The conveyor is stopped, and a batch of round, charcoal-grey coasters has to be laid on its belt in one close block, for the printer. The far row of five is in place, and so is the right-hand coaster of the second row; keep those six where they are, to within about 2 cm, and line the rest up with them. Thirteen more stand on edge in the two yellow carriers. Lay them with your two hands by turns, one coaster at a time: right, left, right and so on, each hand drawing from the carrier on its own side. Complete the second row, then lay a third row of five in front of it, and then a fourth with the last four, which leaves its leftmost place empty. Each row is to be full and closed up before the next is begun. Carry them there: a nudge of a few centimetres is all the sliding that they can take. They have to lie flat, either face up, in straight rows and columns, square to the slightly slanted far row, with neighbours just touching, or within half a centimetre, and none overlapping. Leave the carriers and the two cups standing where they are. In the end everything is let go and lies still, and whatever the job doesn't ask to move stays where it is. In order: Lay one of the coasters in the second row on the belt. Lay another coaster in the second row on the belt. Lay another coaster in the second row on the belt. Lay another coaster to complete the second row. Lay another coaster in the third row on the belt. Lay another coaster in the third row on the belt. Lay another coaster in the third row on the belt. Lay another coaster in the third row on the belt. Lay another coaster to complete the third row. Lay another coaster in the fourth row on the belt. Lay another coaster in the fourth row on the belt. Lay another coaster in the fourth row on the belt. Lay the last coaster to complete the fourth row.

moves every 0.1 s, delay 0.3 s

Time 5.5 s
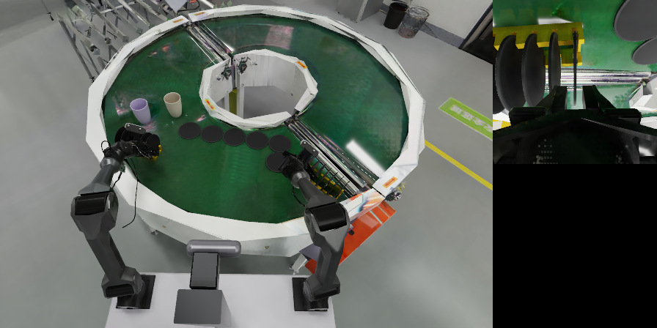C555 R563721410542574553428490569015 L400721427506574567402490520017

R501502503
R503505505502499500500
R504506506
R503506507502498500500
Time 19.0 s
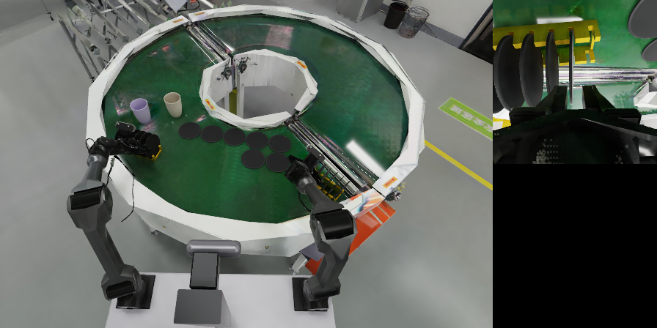C555 R568720405541573555429489569015 L395723429525574563404510527017

L502502505
L503504506
L503504507
L503507508
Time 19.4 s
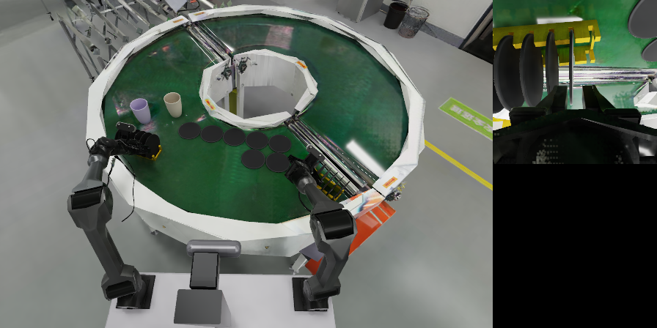C555 R568720405541573555429489569015 L395724430525574562404510527017

L503509510
L503509510500501500500
L503508509
L502503505
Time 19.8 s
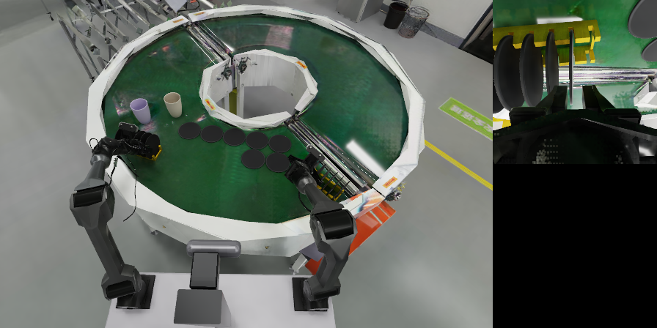C555 R568720405541573555429489569015 L396726432525574563404509527017

L502500502
L501497501500500500484
L501497501500500500484
L501497501
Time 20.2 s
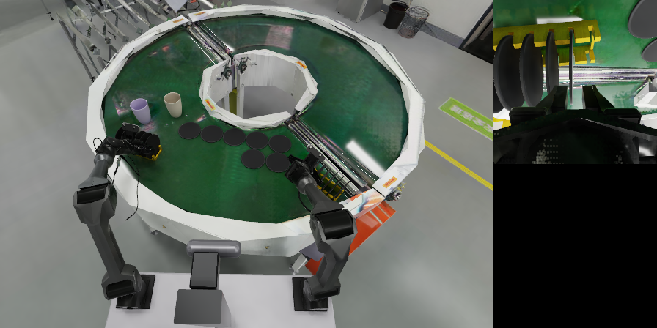C555 R568720405541573555429489569015 L397729434526574562404510528017

L500497501
L500498500
hold
hold
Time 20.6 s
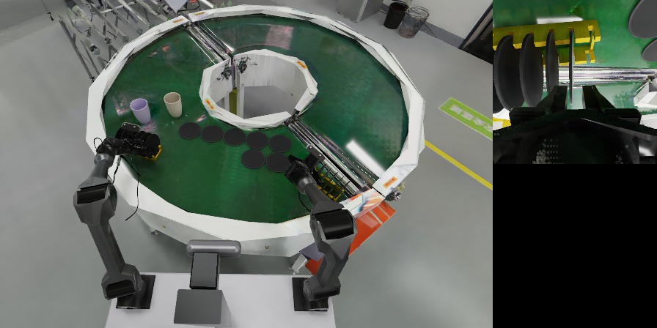C555 R568720405541573555429489569015 L397729434526574562404510528004

L500489500502501501497
L500480500504501501497
L500466500507500502497
L500454499509500503497
L503455499508499501497
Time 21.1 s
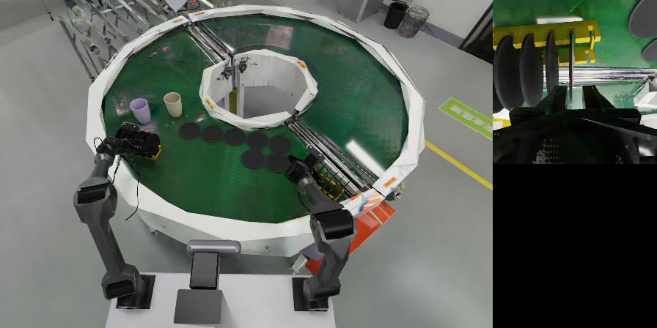C555 R568720405541573555429489569015 L397728434526574562405509528004

L506463500506498499497
L517479504501494492497
L526491509496489485497
L539499513492484477497
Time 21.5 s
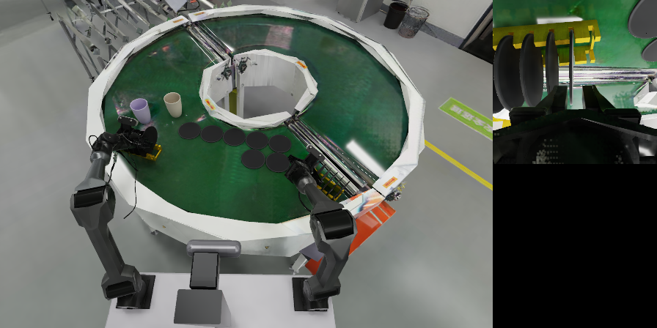C555 R568720405541573555429489569015 L398714435524569569404507527004

L547505515489480472497
L555511516485476468497
L559512516483474466497
L560510514483473466497
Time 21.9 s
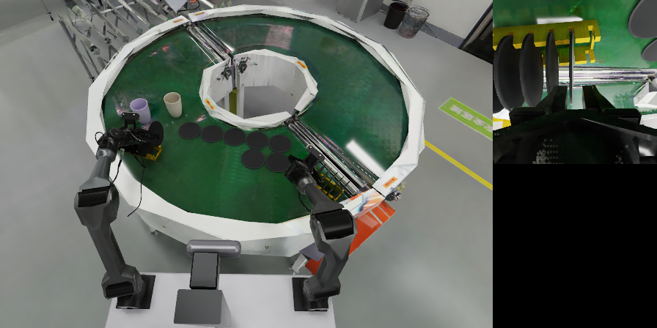C555 R568720405541573555429489569015 L409713438528568568405528512004

L560509512483473467497
L555508510484474470497
L551507509485476473497
L543510507488479478497
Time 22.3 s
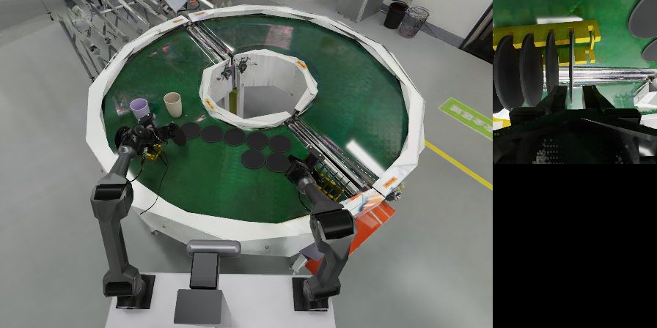C555 R568720405541573555429489569015 L430718443535570562424560476004

L537513506491482482497
L527516505494486487497
L520517505497490491497
L511516504500493495497
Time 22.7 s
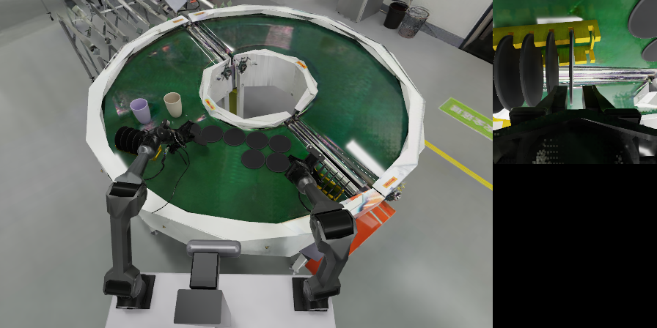C555 R568720405541573555429489569015 L448724443540571558451570448004

L505515503501496498497
L500510503502497499497
L498505503503498500497
L498501503503499501497
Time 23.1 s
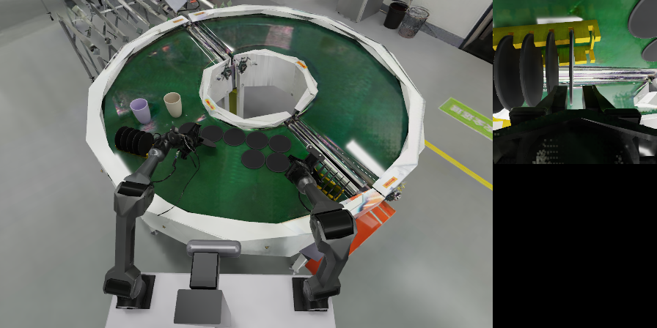C555 R568720405541573555429489569015 L454730444541571557461570441004

L497499503503499501497
L497498503503499501497
L497498503503499501497
L497498503503499501497
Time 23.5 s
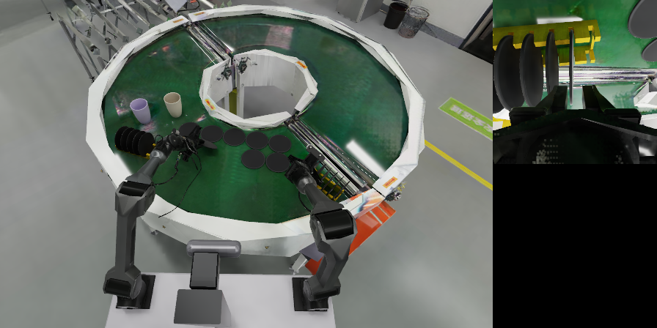C555 R568720405541573555429489569015 L454732444541571558462571440004

L497498502
L498498502
L499497501
L500496501
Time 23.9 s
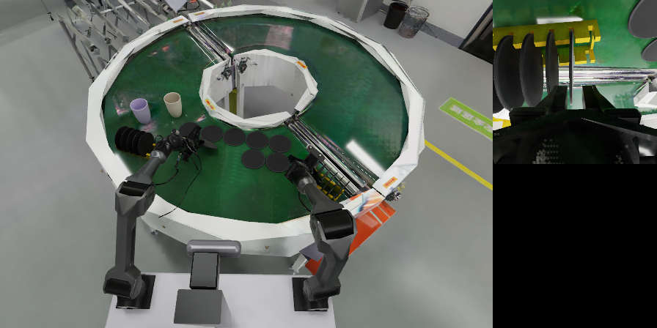C555 R568720405541573555429489569015 L454733444540570559462571441004

L500496500
L500496500
L500497500
L500497500
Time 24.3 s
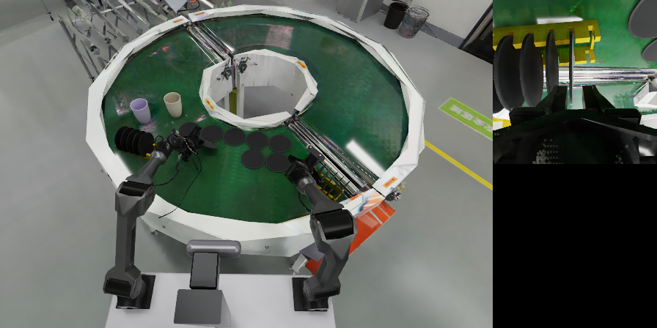C555 R568720405541573555429489569015 L453733444540570560462572441004

hold
hold
hold
hold
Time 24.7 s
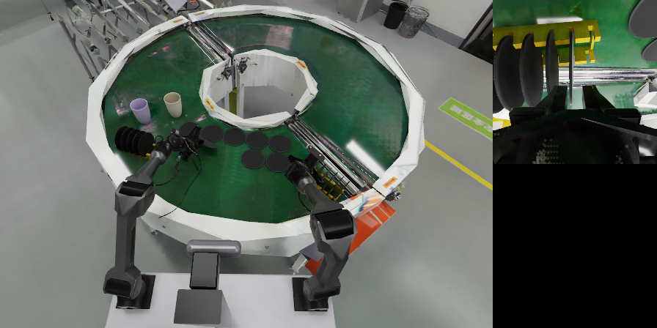C555 R568720405541573555429489569015 L453732444540569560462572442004

hold
R501501501501499500500 L504503499
R502502503501498500500 L507505498
R502503505502497500500 L507506498
R503503507503497501500 L505506498
R503505507502498501500 L502504500
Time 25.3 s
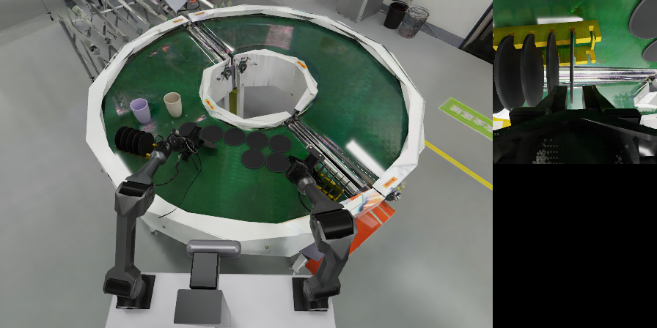C555 R568720404542573554428490569015 L454732444540569560462572442004

R503506507 L500502500
R503505506
R503503505
R502501505 L500504500
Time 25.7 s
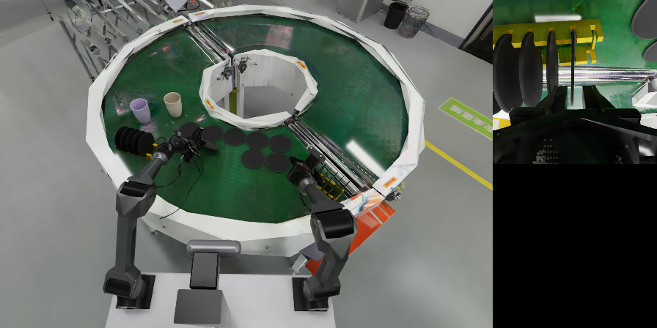C555 R569722406541572556427489567015 L455733444540569560462572442004

R500499504 L500507500
R500499503 L500506500
R500498503 L500505500
R500498503 L500505500499500501516
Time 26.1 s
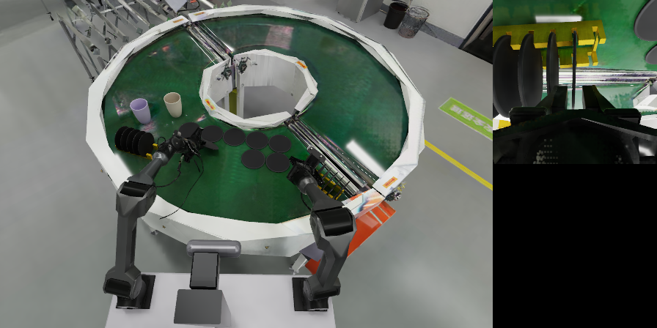C555 R570723406541572556427490567015 L455733444540569560462572442004

R500498503 L500505500499500501516
R500499502 L500505500499500500511
L500504500
L500504500
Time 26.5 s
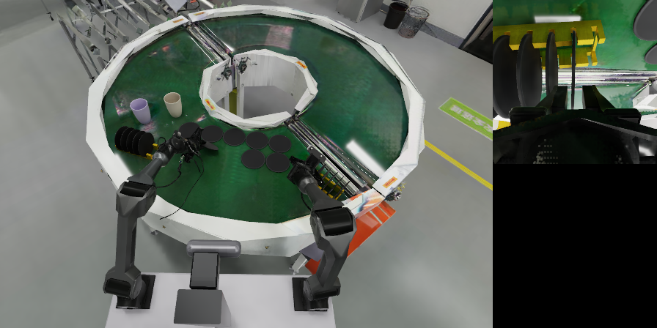C555 R570723407540572556427489567015 L455734444540569561462572442018

L500503500
L500502500
R501501502 L500501500500500500517
R502504504 L500500500500500500518
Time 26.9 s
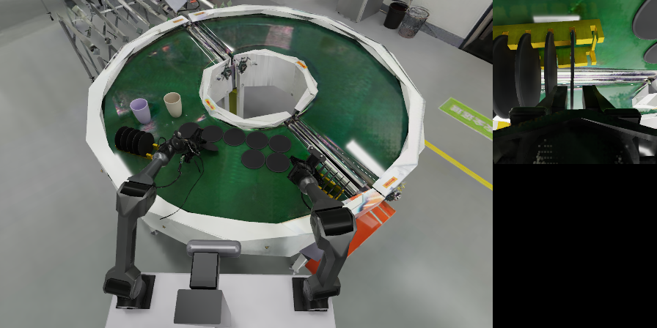C555 R570723407540572556427488567015 L455734444540569560462572442019

R504508506499502500500 L499499499500500501526
R506510507 L499499499500500501518
R506510507498502500500 L498499498500500501525
R506509506 L498499496500500500518
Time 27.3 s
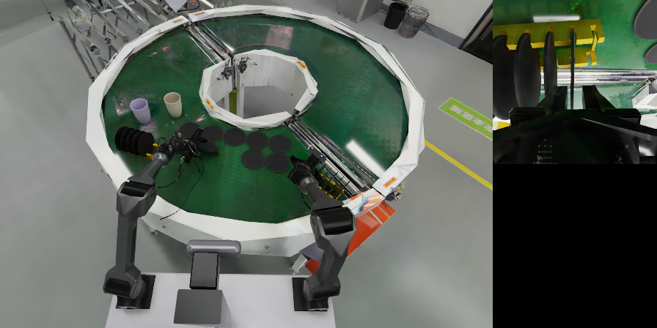C555 R571724408540572556427488567015 L455735444540569560462572442045

R504504504 L498499495500499500523
R501502501 L497497495501499501515
R500499501500501500484 L496495495502499500507
R500499500500500500484 L496493494
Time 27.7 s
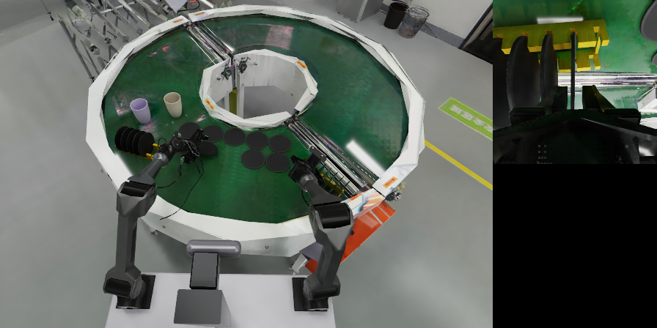C555 R573728410541573554429489569015 L455736443539571559461571441077

R499499500 L496493494502499501500
L495493494
R501489500502501500500 L494492493501498501500
R503480500505501501496 L494492492
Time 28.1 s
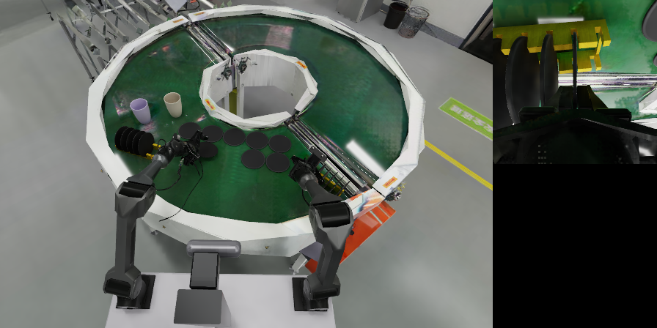C555 R573728410541573554429489569004 L454736441538570560461571441084

R506466500508502501496 L494486493
R508453500512502502496 L495482494
R506455501511503503496 L488473494502501503500
R502461503510502504496 L482467492502503505500
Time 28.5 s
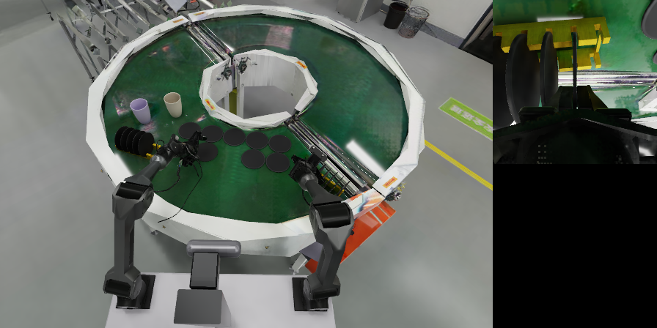C555 R574723410541571557429486569004 L453733439537570562462572442084

R488474512506501508496 L466468493504509512492
R475483521503500512496 L450472495506512517492
R455489532501498518496 L433480497509518524478
R438495539500495522496 L425486498511523528482
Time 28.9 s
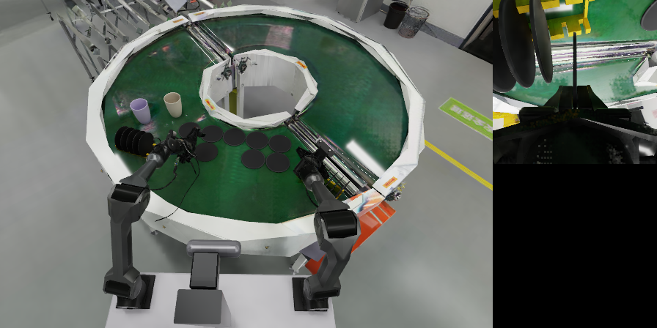C555 R574712412539567563432476569004 L450724438536569562456572446081

R418498544499490527496 L420490495512527532475
R405498545500487530496 L419492491512529533482
R394498541500483532496 L423493487512530531474
R389497536500481533496 L427492484512530530481
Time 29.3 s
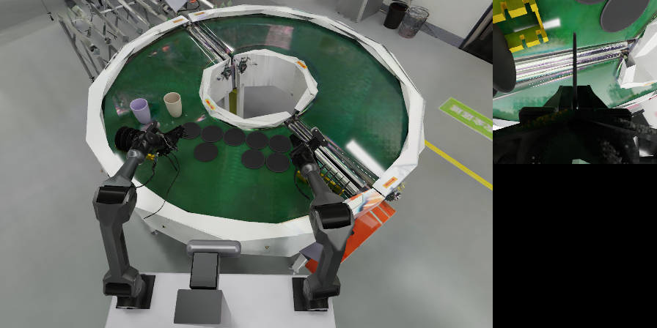C555 R558710424523574563438461569004 L427719437530572562426559467051

R392496528501479532496 L436493483510528526483
R395494522502479531496 L444494483509526523490
R406494514504481528496 L458498486507521518495
R416494508505483526496 L469501490506518514500
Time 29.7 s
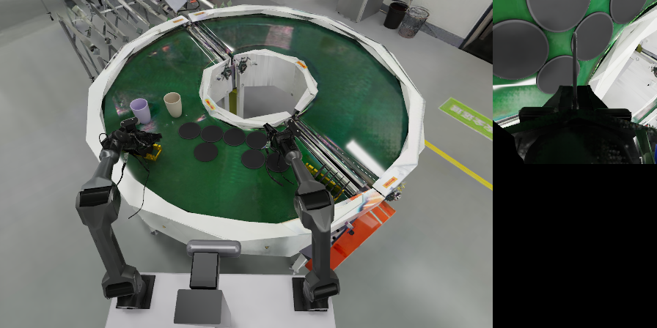C555 R524716437487580558443446561004 L401718432525574562405531502021

R433494503505487521496 L484504496504513508500
R446493503507491519496 L492506500502509504500
R463488504508495515496 L499509502500505500500
R474484506509498512496 L503512503499502497500
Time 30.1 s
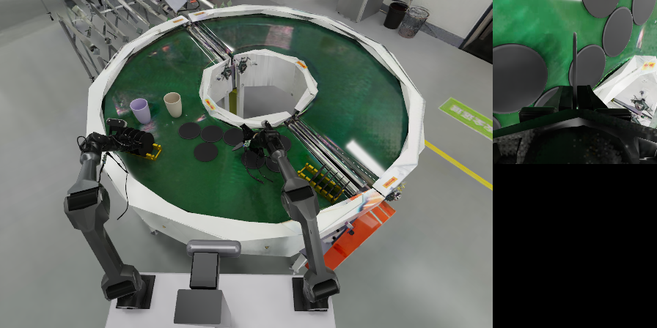C555 R499726438459577549445436554004 L387717429522574563403509524017

R483480506508501510496 L504510501499501496500
R487477506507502509496 L504507501499500496500
R489473506507502508496 L503505501499500496500
R490471505507502508496 L503505500499500496500
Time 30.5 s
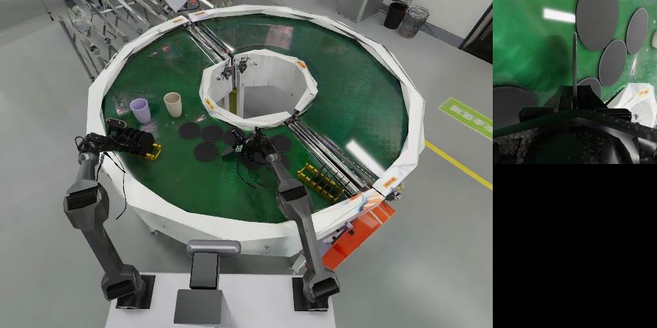C555 R492733438451574547446433550004 L387719430523574563404506528017

R490471505506502508496 L503504500499500496500
R490471505506502508496 L503504500499500497500
R490470504506502508496 L502503500
R490470504506502508496 L501502499
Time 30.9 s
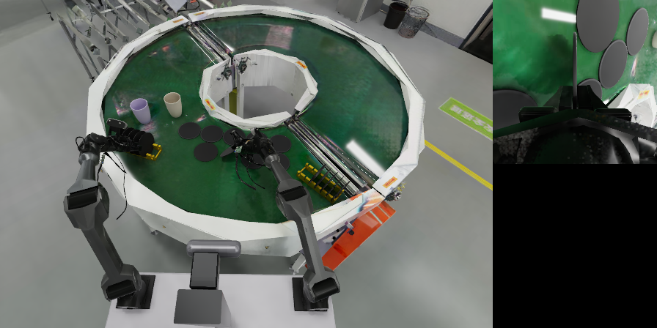C555 R491733438451573547446432550004 L387719430524574563404507528017

R492473504506501507496
R494476503505501505496
R497485502503501503496
R499494501
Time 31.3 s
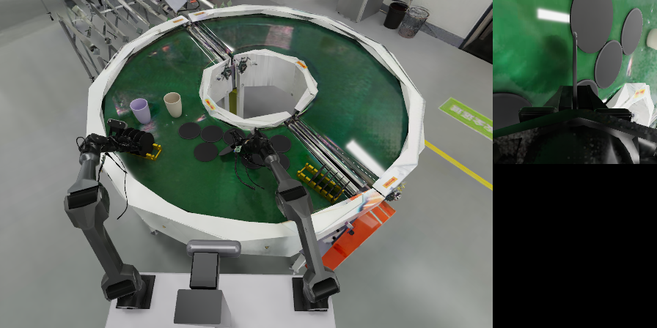C555 R489730438449570550450428549004 L388720430525574563404509528017

hold
hold
hold
R499505502 L501500501
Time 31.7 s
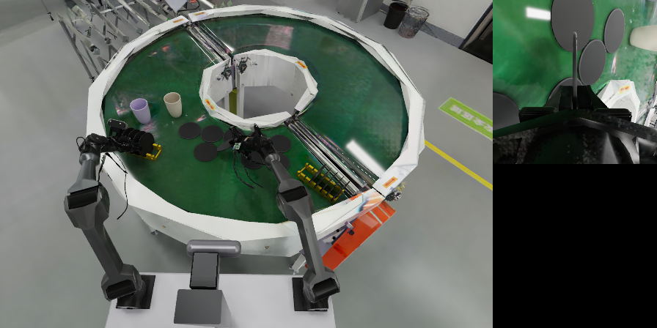C555 R489726439447567552452426547004 L388720430525574562404509528017

R498509503 L502500502501499500500
R498514504 L502501503
R498518503 L502502504501498500500
R498517502 L502504505
R499516501 L503506505
R499514501 L504507505
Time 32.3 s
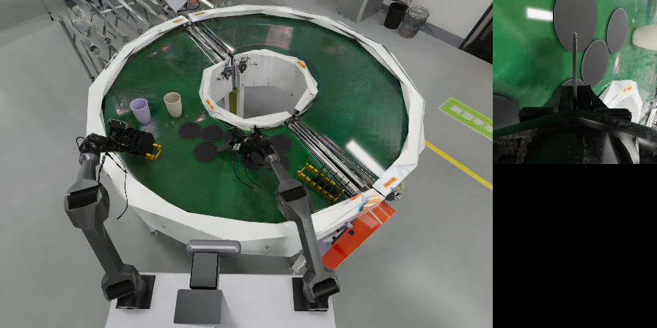C555 R488729440447567552453426548004 L388720430525574563404509528017

R500511500 L505507506
R500508500 L505506506
R500506500 L505504506
R500505500 L504502506
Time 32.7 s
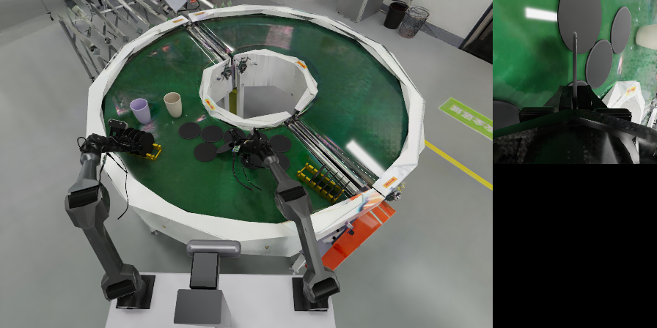C555 R488732440447567552453425547004 L388722431525574563404509527017

R500505500 L503500505
R500507500 L503499504
R500509500 L503499504
R500507500 L503499504
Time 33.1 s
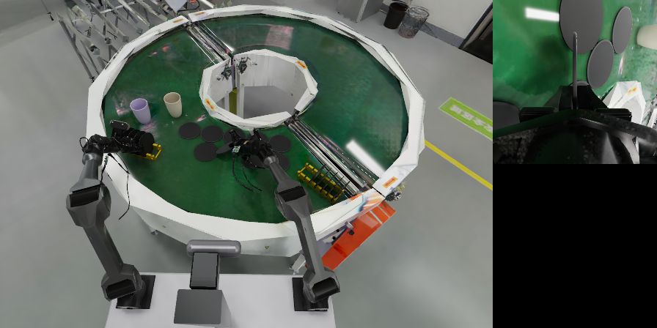C555 R488733440447567552453426547004 L388723432525574562404509527017

R500505499 L503499504
R500503499500499499515 L502499503
R500502500500499499515 L501499502
R500501500500499500510
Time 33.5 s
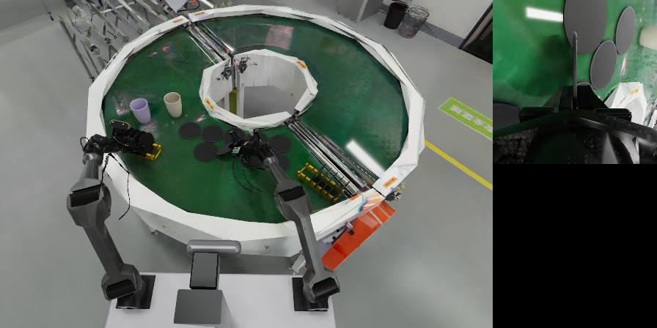C555 R488735440447567552452426547004 L389723432525574563404509527017

hold
hold
hold
R500501500499500500517 L501502502
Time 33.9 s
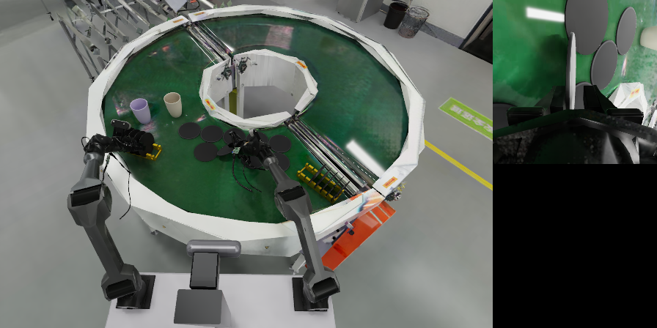C555 R488735440447567552452426546018 L389723433524574563404509527017

R500501499499500500517 L502505503
R501500499499500500526 L502508506
R502500498499501499518 L503511508499501500500
R503500497500501499526 L503510509
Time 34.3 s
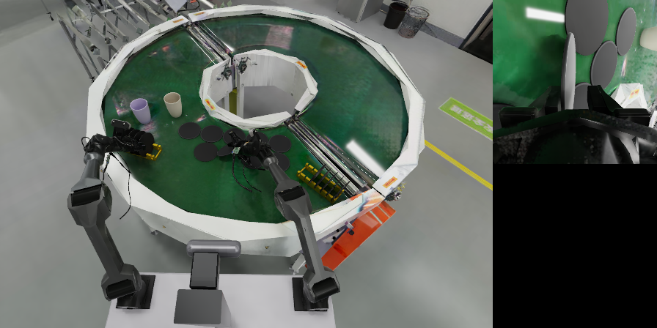C555 R488735440447567552452425546034 L389724433524574563404509527017

R504500496500501499518 L503509507499502500500
R504498496501501499522 L502505503
R503494498502501500515 L501502500
R504493498503501500507 L501500498500501500484
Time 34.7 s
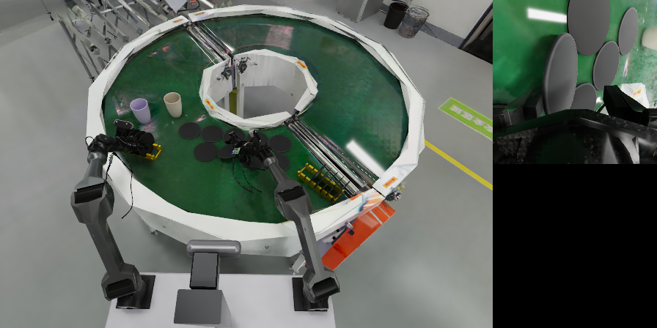C555 R489737439447568551452427548069 L390727436525574563404509527017

R505494497503502499500 L501500498500501500484
R506494496503502499500 L501500498
R506493497503502499500 L500500498
R506492496503502499500 L500491498501501501500
